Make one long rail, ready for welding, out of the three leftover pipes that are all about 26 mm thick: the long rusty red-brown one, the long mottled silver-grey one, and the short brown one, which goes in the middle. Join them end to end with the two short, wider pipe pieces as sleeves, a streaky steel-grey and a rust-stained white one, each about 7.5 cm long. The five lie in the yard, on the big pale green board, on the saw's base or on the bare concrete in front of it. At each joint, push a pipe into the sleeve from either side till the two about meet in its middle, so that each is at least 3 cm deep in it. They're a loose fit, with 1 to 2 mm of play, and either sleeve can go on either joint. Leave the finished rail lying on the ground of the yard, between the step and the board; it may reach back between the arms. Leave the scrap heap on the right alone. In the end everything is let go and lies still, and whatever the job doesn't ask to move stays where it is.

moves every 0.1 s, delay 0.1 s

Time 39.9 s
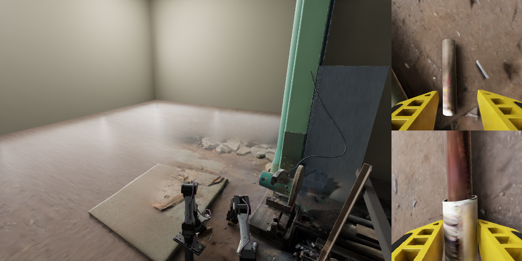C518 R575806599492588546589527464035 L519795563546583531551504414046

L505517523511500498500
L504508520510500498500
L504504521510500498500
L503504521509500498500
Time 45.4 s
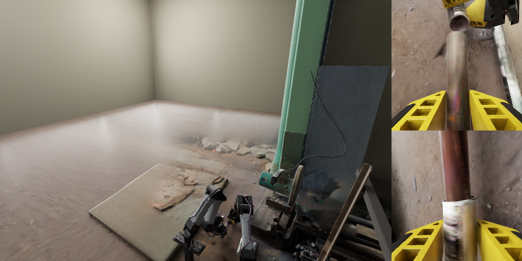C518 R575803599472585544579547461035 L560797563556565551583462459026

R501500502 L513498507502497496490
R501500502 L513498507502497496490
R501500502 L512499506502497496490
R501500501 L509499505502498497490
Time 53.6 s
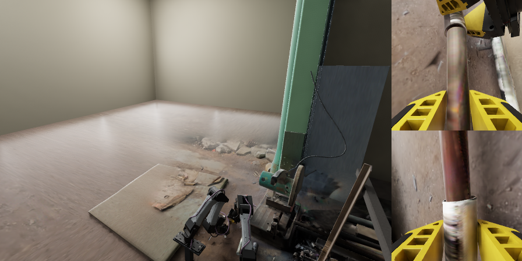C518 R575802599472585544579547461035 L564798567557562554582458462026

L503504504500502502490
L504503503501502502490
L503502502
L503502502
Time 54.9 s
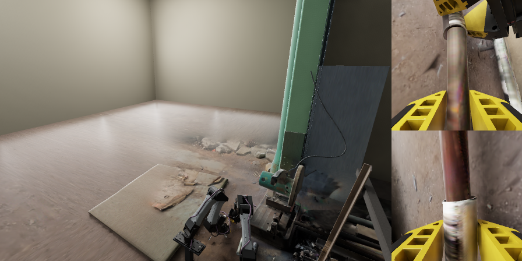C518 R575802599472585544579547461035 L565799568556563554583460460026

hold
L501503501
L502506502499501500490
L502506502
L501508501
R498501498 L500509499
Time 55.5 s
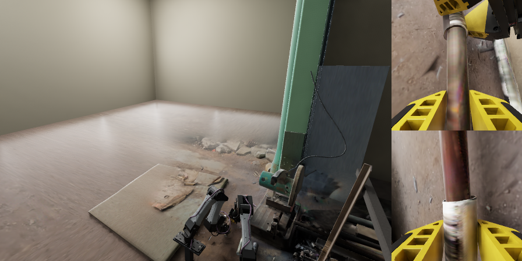C518 R575802600472585545579547461035 L566799569557563553582459460026

R498501498 L500508500498500501490
R498501498 L500505500497500502490
R498501498 L499502500494500503490
R498501498 L499498500492500504490
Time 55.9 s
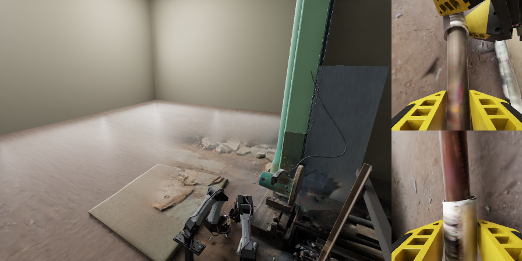C518 R576802600472585545580547461035 L566800570557563553582459461026

R499501498 L498499499493500504490
R499501498 L498501498495500503490
R499501498 L499503497497500501490
R499501498 L499503498
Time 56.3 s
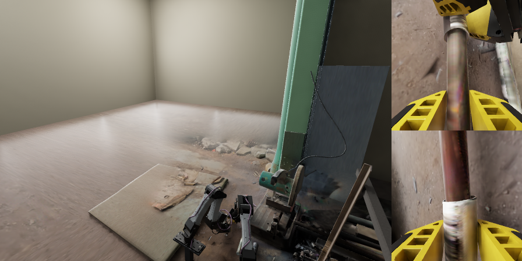C518 R576802600472585545580547461035 L566799571555567550583460462026

R499501498 L499502498
L499502498
R499501498 L498502498
L498502499
L498502499
L498502499
L498502499
L498502499
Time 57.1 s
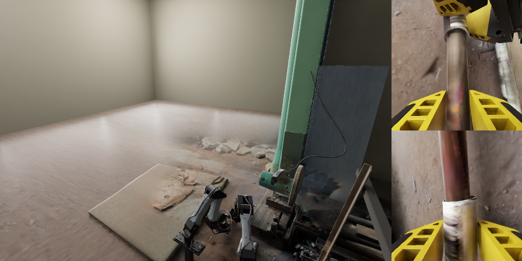C518 R576802599472585545580547461035 L566799570556567549583459462026

L498502499
L498502499
L499502499
L498502499
L498502499
L499502499
L499502499
L499502499
L499502499
L499502499
L499502499
L499502499
L499502499
L499499500497500502490
L500497501494500504490
L500496501493500504490
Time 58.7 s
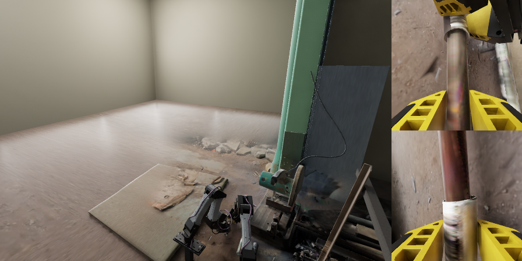C518 R576802599472585545579546461035 L567798570555569548584459463026

L500496503492500504490
L501495503491500504490
L501496503492500503490
L501497503492501503490
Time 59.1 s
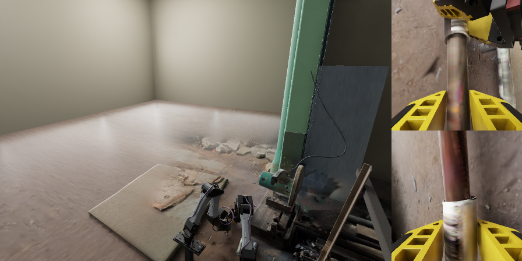C518 R575802599471585545579547461035 L567797572551575542586460468026

L502497504493501502490
L503497506493501503490
L502498504495501502490
R501501501502500499490 L501501503
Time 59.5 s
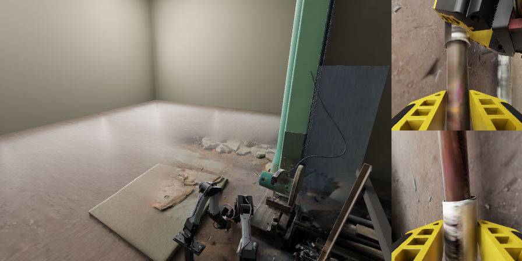C518 R575803599471585544579547461035 L568796574549579537587459470026

R501502501504500499490 L501505502501501499490
R501503502506500499490 L501507503503501498490
R502502504507501499490 L503508505505501497490
R502500505508501498490 L504507507506501496490
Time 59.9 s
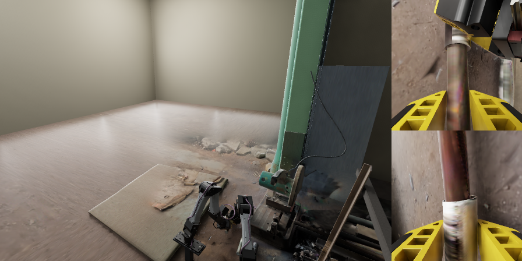C518 R575805598471584547579548462035 L568799573549579536587460471026

R502497506507501498490 L503504507506501496490
R502495507507500498490 L504503508507501496490
R503493508508501498490 L504502509509500495490
R503494508509501498490 L504503510509500495490
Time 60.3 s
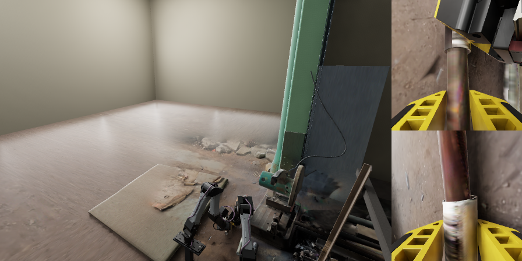C518 R575807597471582549579549464035 L568801574551578537586459470026

R503494509510501498490 L504504511510500495490
R503495509510501498490 L504505510510501496490
R503495509509501498490 L503503508508501496490
R503495508507501498490 L501501506506501498490
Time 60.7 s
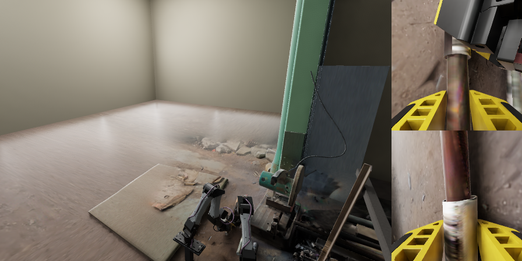C518 R575807598472579554579551467035 L569803575553574541585457468026

R503495507505501498490 L501500504505501499490
R503496507504501498490 L500500504504501499490
R503496506504501498490 L500500504504501499490
R503495506504501498490 L500500504504501499490
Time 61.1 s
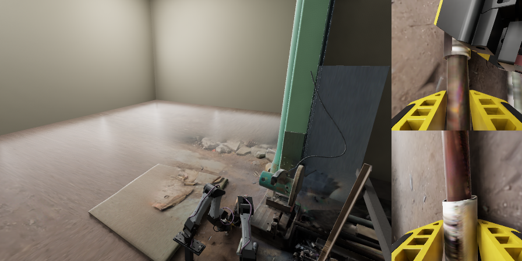C518 R575807598472579555579552467035 L569803575553573542584458467026

R503495506504500498490 L500499503504501499490
R503496505503500498490 L500498503503500499490
R503496505503500498490 L500498502
R502496505503500498490 L501498502
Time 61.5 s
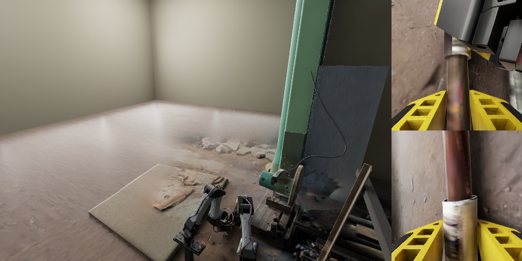C518 R575807598472578556579552467035 L568803576554573543584458466026

R502496505 L501498502
R502496504 L501498501
R502497503 L501498501
R502497503 L501498501
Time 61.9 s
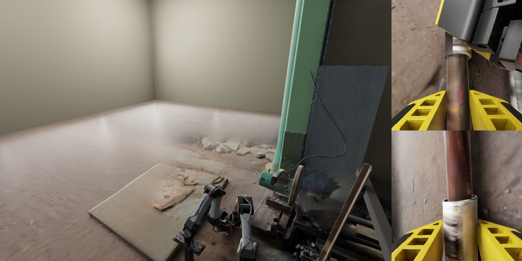C518 R575807598472578557579552468035 L568803576554572544584458465026

R501497502 L501498501
R501497502
R501498502
R500498501
R500498501
R500498501
R500498501
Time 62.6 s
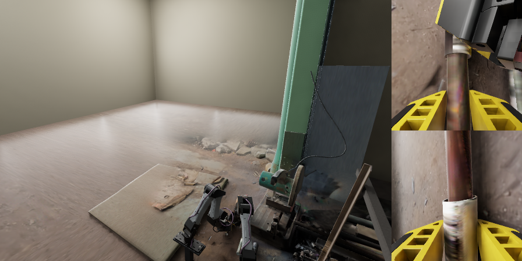C518 R575807599473577557580551468035 L568803576554572544584458465026

R500498501
hold
R500498501
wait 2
R501498501500500500523 L501499500500500500527
R501497500500500500523 L500498500500500500527
R500498500499500501517 L500499500500500500520
R499507494496500501500 L500499499
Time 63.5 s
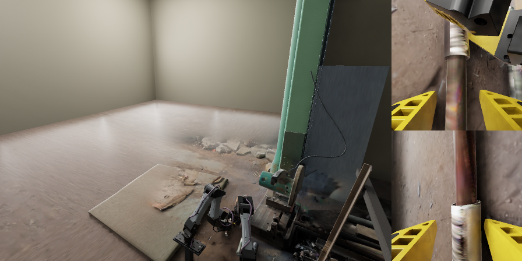C518 R576801602474574562581552472056 L568802576554572545584458466051

R499516487493500502500 L499498498
R499521482491500502500 L498496498
R504507480490500501500 L493489497
R508493478490500501500 L488483496
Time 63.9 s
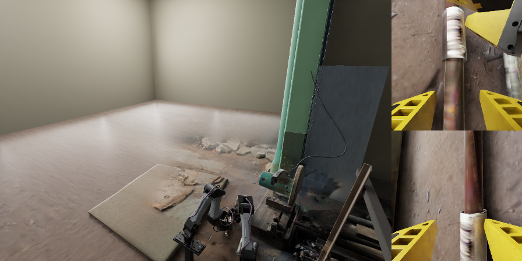C518 R576799603474573563581552473056 L569800577555570546584458465052

R508480477486501496500 L485481494498501502500
R507471478484501491500 L485483493497502502500
R504480477482501489500 L487491491496503503500
R502484472480501488500 L488499489493504507500
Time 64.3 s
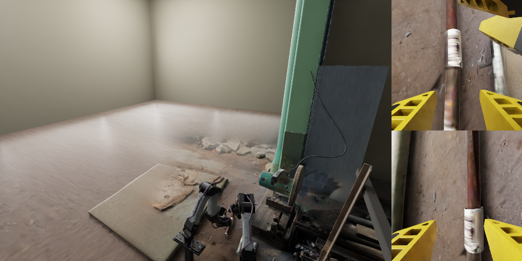C518 R580784603481576562584545470056 L565791578555568549583456467052

R497489464478501487500 L491503488491506510500
R495495461478501488500 L493504488490506511500
R496493457482502490500 L497504491489506511500
R499490453485502492500 L498504492488507512500
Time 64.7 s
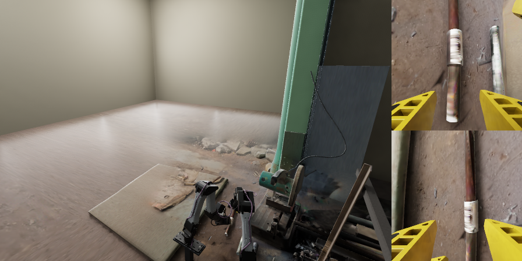C518 R579775599490583554589532467056 L564788578552573544585459467052

R501489448487503493500 L498505492487507513500
R500499454488502495500 L496506490489506511500
R498501455488502495500 L498507490487507512500
R497503453488501495500 L499508491485507514500
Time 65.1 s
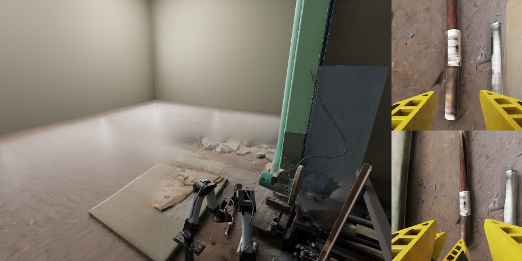C518 R580763589498584555590526465056 L566787579547581535587463468052

R497511458487501496500 L500506494488506511500
R498515469489501497500 L498507492491505508500
R499520479490501499500 L491513485492504507500
R498527480488501500500 L491513486493504506500
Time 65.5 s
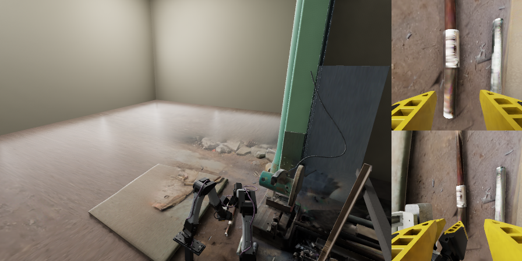C518 R580759585500584554591523464056 L567786580544584531588466468052

R497527481489500500500 L494510489495504504500
R497525483489500500500 L496509490495504504500
R497524484490500500500 L497508492496503503500
R498520488492500501500 L498506495497502502500
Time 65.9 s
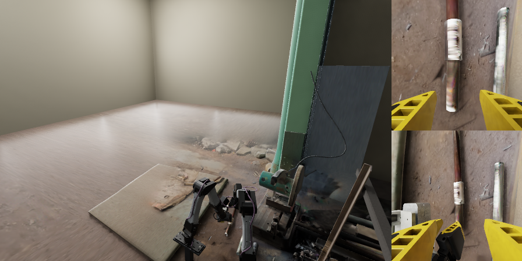C518 R579761582501586550591521463056 L566788578542587527588467467052

R499517492494501501500 L500504498
R500513495496501501500 L501503500
R500508498 L501501501
R500502500 L501500502
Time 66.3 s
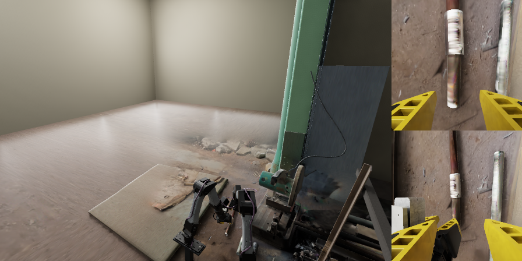C518 R579766580501589545591519462056 L566789577542588525588467466052

R500499502 L501499502
R500498502
R500498502
R500498502
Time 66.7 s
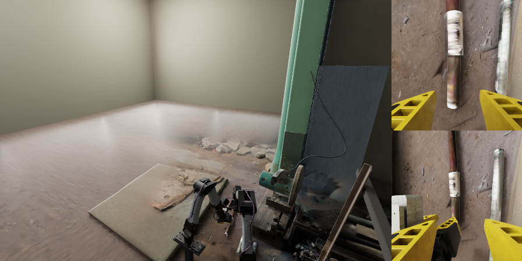C518 R579766579501589545591519462056 L566789577542587525588467466052

R500498502
R500499502
R500499502
R500498502
R500499502
R500499502
R500499502
hold
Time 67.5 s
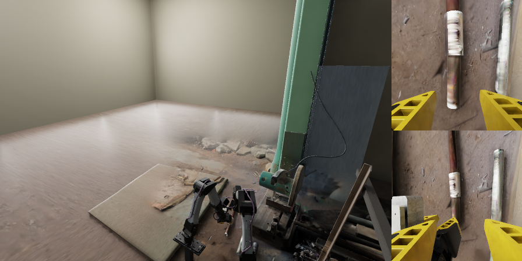C518 R579766580501589546590519462056 L566789577542587525588467466052

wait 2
R500491488500500498500
R501482476500500496500
R501474464500500494500
R501463460502500492500
R502458460503500492500
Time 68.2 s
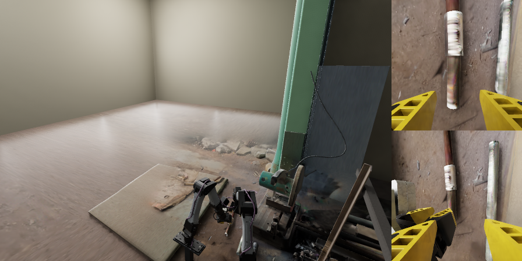C518 R579761570504589545591515461056 L566789577542587525588467466052

R503463459502501491500
R505472455500501491500
R506478452499501491500
R506480450498501491500
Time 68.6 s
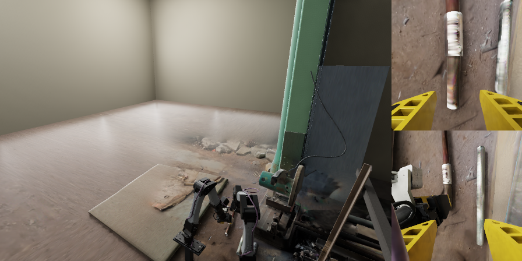C518 R580753560510587548591511461056 L566789577542587525588467466052

R507481450499501491500 L502500501498500503500
R508482450499500491500 L504499503496501505500
R509486449499500491500 L505498503493502507500
R510490448498500491500 L503499500491503508500
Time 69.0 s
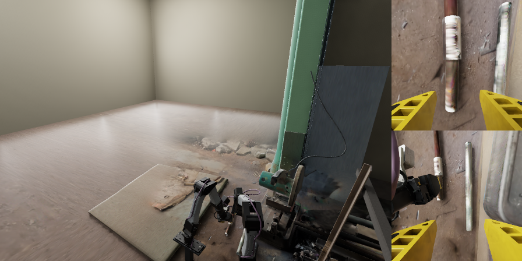C518 R582747545517586549591505459056 L569787581541588524589468467052

R510493448498500491500 L498503496490503510500
R510495448498500490500 L496505493489504512500
R511498448498500490500 L495506491488504512500
R513501448498500490500 L496504492488505512500
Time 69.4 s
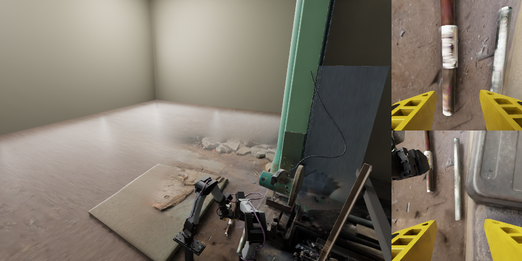C518 R584745532522584549591500458056 L572786583535592518590472467052

R514503448497500490500 L496503491488505511500
R515506448497500490500 L495503491488505512500
R516507449497500490500 L495503491487504512500
R517509451496500491500 L495503491488504511500
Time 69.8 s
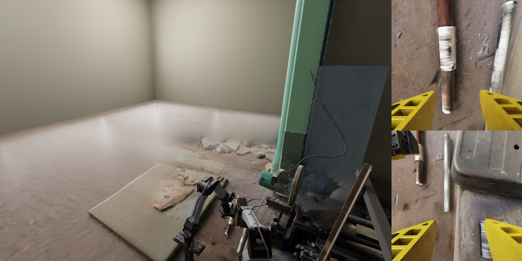C518 R587745516529581551591494458056 L575786585528596509591477466052

R514508463496500492500 L493503489489503509500
R511508468495500493500 L490503487491503507500
R509508472496500494500 L489504487493502506500
R510509472496500494500 L491503489495502505500
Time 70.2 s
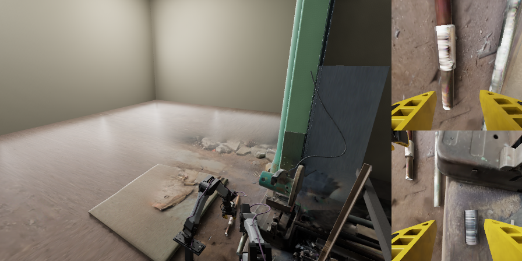C518 R590746509532579551590491458056 L574786584524597505592479466052

R509508474496500495500 L493502491496502503500
R508506478496500495500 L495502492496502503500
R506506481496499496500 L496501494497501502500
R506506483497499496500 L498501496
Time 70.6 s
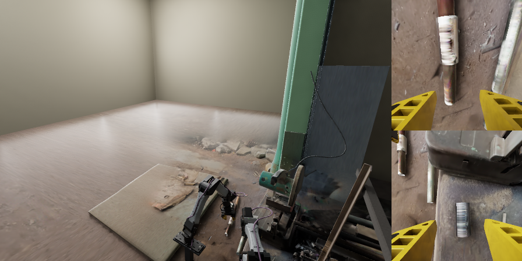C518 R592747504535579551590488457056 L573787583522598502592480466052

R505506484497500496500 L499500497
R504506484498499497500
R504505485498499497500
R504505488498500497500
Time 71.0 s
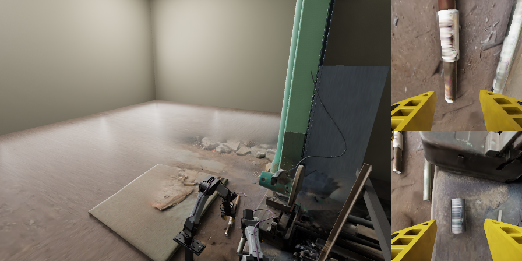C518 R593747501537578551589486457056 L572787582521598500592480466052

R501505491497499498500
R500505493497499499500
R501504494
R501504494
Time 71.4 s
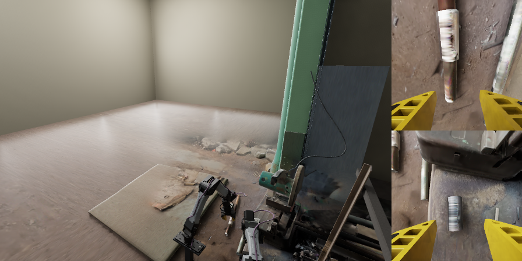C518 R594748500537578550589485457056 L572787582521598500592480466052

R501503495
R501503495
R501501497
R501501498
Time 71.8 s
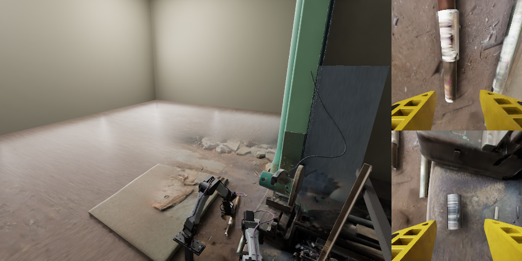C518 R593749499537579549589484458056 L572787582521598500592480466052

hold
hold
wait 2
R500514502 L498513501
R500529503501499499500 L496527502
